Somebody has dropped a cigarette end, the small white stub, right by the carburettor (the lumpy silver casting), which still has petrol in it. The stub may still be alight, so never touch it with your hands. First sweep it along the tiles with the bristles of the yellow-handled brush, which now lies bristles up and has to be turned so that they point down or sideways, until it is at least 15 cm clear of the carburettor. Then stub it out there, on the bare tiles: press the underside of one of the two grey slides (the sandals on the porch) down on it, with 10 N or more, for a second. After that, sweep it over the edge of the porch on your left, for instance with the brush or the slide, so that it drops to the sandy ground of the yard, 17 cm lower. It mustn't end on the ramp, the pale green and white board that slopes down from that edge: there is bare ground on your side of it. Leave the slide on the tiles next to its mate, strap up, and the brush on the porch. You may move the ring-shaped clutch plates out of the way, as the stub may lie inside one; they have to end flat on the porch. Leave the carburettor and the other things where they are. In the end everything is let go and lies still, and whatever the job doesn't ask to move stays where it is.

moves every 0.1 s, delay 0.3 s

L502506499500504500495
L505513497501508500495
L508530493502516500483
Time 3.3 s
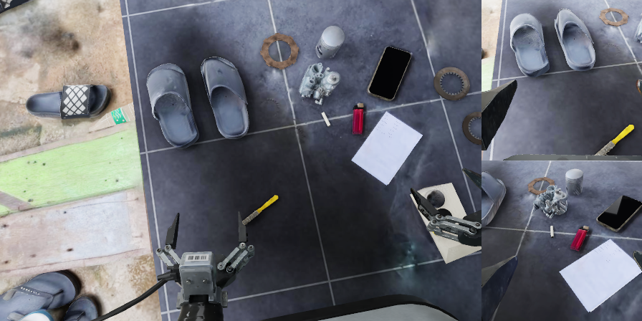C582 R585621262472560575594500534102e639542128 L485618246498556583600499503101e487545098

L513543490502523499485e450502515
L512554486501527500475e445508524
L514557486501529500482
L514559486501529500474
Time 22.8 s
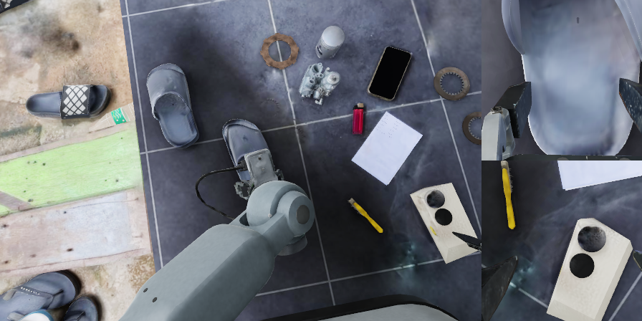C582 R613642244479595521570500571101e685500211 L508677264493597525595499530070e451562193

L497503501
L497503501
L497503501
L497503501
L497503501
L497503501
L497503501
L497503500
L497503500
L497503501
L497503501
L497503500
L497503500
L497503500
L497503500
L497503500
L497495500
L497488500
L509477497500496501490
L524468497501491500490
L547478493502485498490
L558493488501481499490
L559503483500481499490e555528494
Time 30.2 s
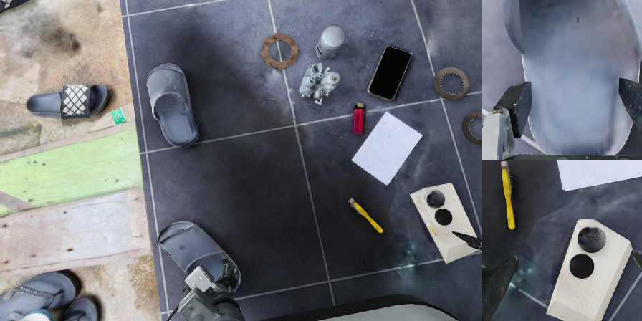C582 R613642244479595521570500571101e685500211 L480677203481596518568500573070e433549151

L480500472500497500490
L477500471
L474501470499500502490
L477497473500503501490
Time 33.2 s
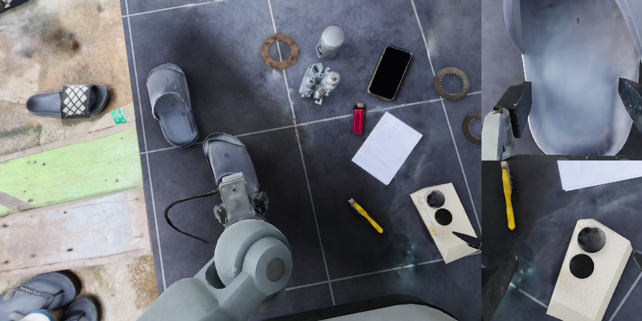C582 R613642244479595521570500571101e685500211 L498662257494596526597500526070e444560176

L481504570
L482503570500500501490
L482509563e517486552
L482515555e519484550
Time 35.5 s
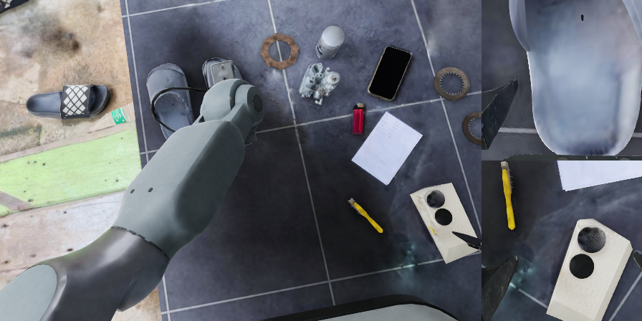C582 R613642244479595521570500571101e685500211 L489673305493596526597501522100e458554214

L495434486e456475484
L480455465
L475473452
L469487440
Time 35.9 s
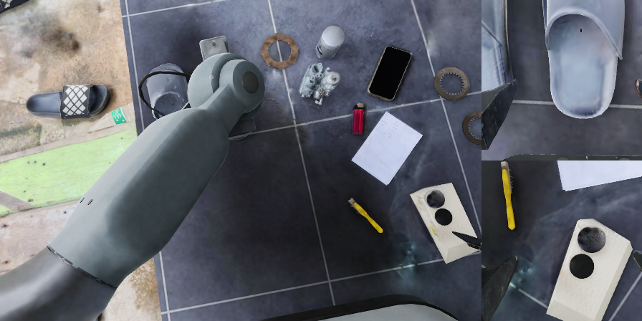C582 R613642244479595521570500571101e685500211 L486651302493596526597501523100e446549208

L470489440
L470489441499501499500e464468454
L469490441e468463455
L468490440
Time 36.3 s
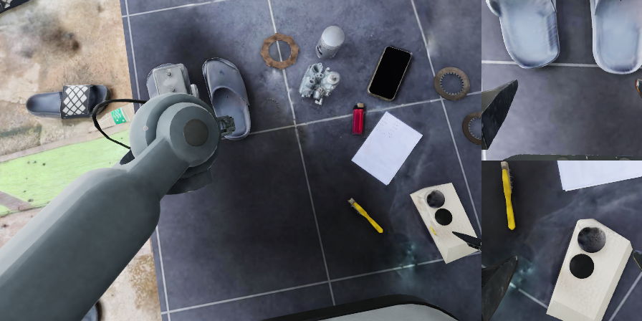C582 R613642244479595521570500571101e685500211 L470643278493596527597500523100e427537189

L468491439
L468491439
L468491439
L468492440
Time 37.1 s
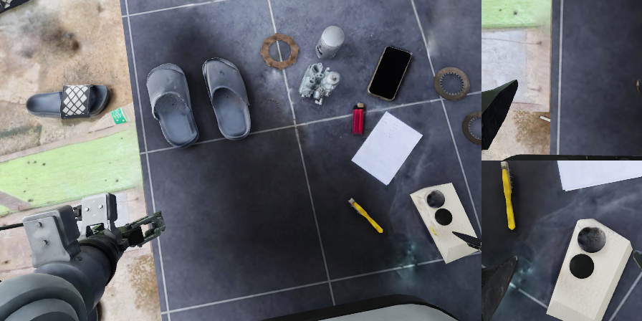C582 R613642244479595521570500571101e685500211 L443636235494596527598500522100e412506157

L499500494
L503500499
hold
L502500499
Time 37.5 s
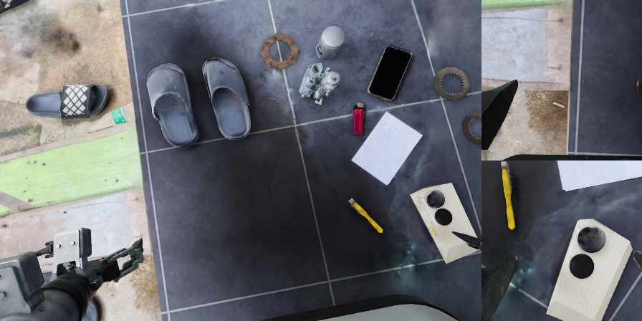C582 R613642244479595521570500571101e685500211 L439635228494596526598500522100e412497152

hold
hold
hold
hold
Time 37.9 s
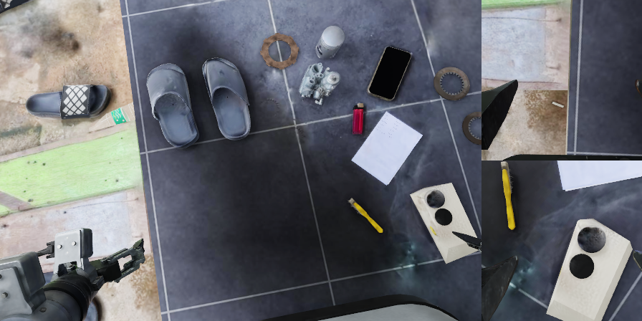C582 R613642244479595521570500571101e685500211 L439635227494596526598500522100e412497152

hold
hold
hold
hold
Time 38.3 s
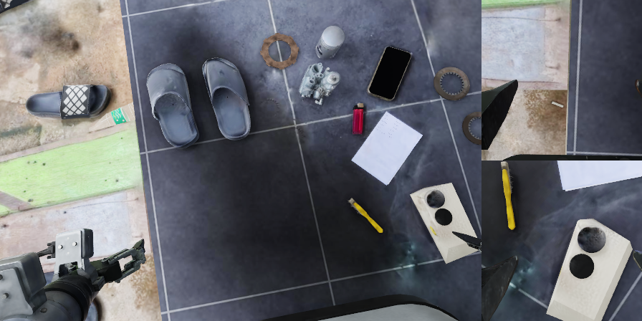C582 R613642244479595521570500571101e685500211 L439635227494596526598500522100e412497152

hold
hold
hold
hold
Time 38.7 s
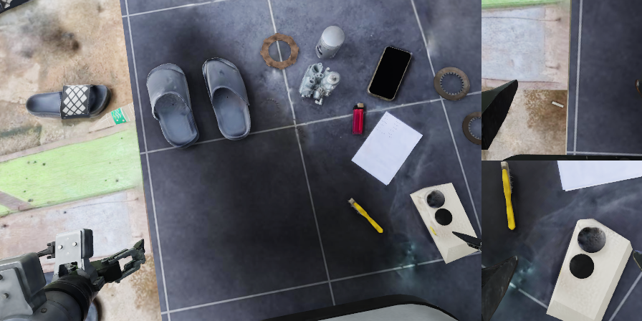C582 R613642244479595521570500571101e685500211 L439635227494596526598500522100e412497152

hold
hold
hold
hold
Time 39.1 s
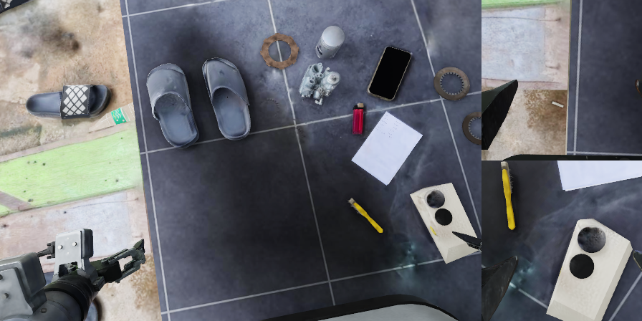C582 R613642244479595521570500571101e685500211 L439635227494596526598500522100e412497152

done
